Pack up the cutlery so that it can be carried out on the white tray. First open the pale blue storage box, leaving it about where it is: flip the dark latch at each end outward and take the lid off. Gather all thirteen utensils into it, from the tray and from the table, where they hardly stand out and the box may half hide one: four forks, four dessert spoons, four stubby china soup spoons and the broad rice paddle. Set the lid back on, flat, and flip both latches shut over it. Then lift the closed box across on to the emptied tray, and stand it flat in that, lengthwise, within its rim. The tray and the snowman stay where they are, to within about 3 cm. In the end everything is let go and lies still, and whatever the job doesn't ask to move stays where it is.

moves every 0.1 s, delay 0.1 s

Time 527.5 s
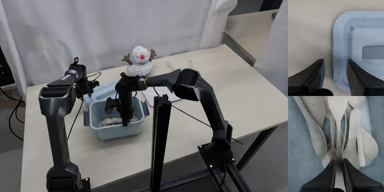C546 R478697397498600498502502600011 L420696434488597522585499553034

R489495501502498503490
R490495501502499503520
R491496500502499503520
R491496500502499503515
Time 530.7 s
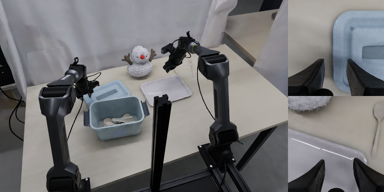C546 R538689484478593530576497565043 L420696434488597522585499553034

R537523545502514504500
R531521536502512504500
R518512521502508503500
R509504510501505503500
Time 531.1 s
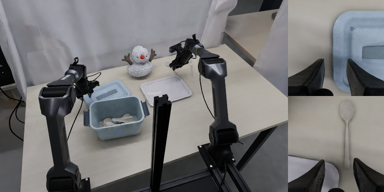C546 R550698498480592535584497555043 L420696434488597522585499553034

R503498504501503502500
R502496503501502502500
R502496502
R502496502
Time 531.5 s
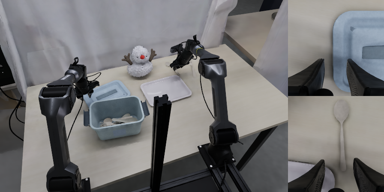C546 R550699500480591536585497553043 L420696434488597522585499553034

R502497502
R502497501
R501498501
hold
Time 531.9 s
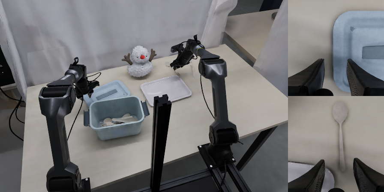C546 R551699500480591536585498552043 L420696434488597522585499553034

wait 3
R501515505500498500500
R502530510500497500500
R501536510
R500537507
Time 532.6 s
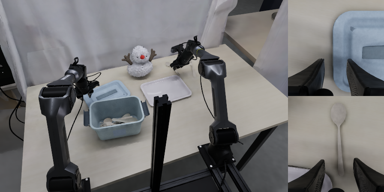C546 R551703502479590537585499552043 L420696434488597522585499553034

R499527504
R498517504
R498509502
R499505501
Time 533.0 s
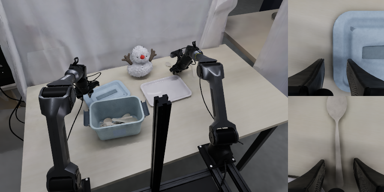C546 R551711504479591536585499553043 L420696434488597522585499553034

R499503500
R499504499
R499504499499498500460
R499504499499498500460
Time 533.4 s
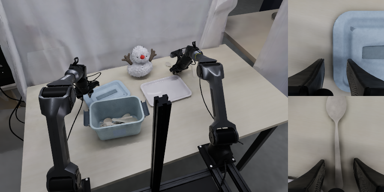C546 R551711504479591537585499553036 L420696434488597522585499553034

R499503499499499499471
R500504498499499499491
R500504497499500499493
R500504497499499499493
R500504497499500500493
R500504498
R500503498
R500503498
R500503498
R500503498
R500503498
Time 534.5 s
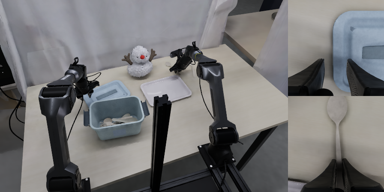C546 R551711504478590537585499553008 L420696434488597522585499553034

R500503498
R500502498
R500502498
R500502498
R500502499
R500502499
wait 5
R500487503
R501472506
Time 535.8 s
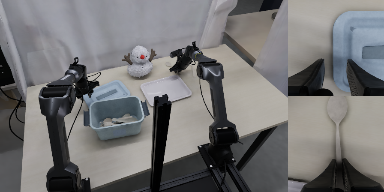C546 R551711504478590537584498554008 L420696434488597522585499553035

R500462493501495500493
R499453480505490501493
R495446463508485501493
R488440453510483503493
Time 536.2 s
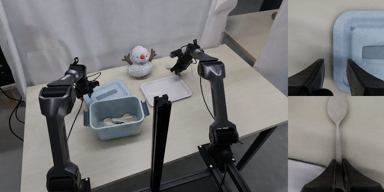C546 R550707496476593528580503560008 L420696434488597522585499553035

R481439449511483503493
R475441447510483502493
R469445446509483501493
R464448444508482501493
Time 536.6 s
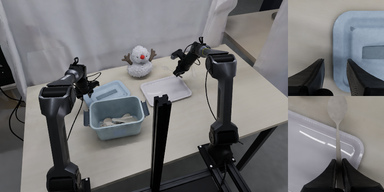C546 R546693476468591525567503574008 L420696434488597522585499553035

R460452443507482501493
R459454442506482501493
R456458441505482501493
R454460441504481500493
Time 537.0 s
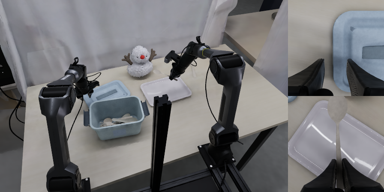C546 R534682456463591520551501586008 L420696434488597522585499553035

R452463441504481499493
R451466441503481499493
R449470442503481499493
R448472443503481498493
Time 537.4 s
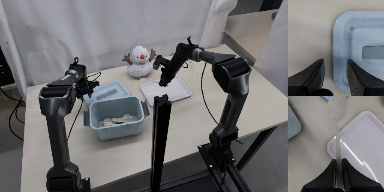C546 R518674435462592510529502596008 L420696434488597522585499553035

R445476444503481498493
R442477446504481498493
R439483448504482497493
R436490450504482496493
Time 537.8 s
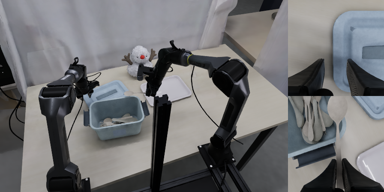C546 R500671414466594500505502600008 L420696434488597522585499553035

R438510454503483494493
R441525458504484493493
R456540473504488493493
R469548485505491493493
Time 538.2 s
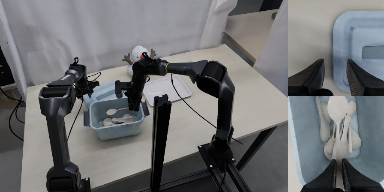C546 R482679397477597494484503599008 L420696434488597522585499553035

R480539499505495497493
R484527506505498500493
R487512507505500503493
R488504506504500504493
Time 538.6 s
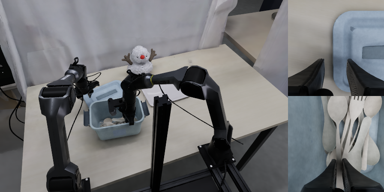C546 R479695394488599494478503597008 L420696434488597522585499553035

R489497505503500504493
R490493504503500504493
R490491504503500505520
R490492504503500505520
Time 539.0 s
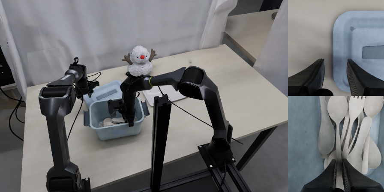C546 R478697395488599494478503598010 L420696434488597522585499553035

R490492504503500504515
R490492504503500504500
R491492504503500504500
R493493503502500504500
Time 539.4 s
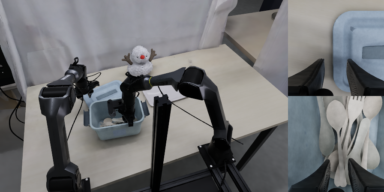C546 R477697395488599496478501598027 L420696434488597522585499553035

R495494502
R497495501
R499496500
R500476501500505502500
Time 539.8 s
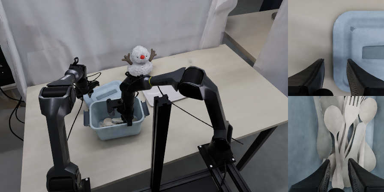C546 R476696396485599497478500598027 L420696434488597522585499553035

R501456502499509504500
R515443518499516505500
R529441532499521505500
R544454549499525504500
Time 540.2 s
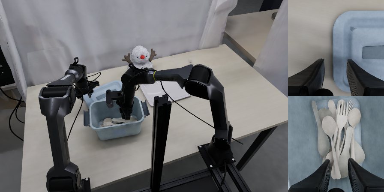C546 R476683399478598500488497599027 L420696434488597522585499553035

R551465557498527503500
R556478559498527502521
R559488557498527501521
R560497555498526501511
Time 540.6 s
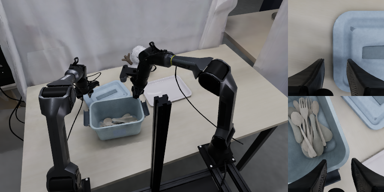C546 R491670418474596509517496598042 L420696434488597522585499553035

R560501553498526502500
R560506553498526502500
R559508554499526503500
R558511554500526503500
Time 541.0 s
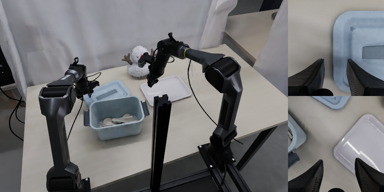C546 R511669437476596515545497589048 L420696434488597522585499553035

R558515554500526503500
R558521553499526502500
R558525552499526502500
R557525553499526502500
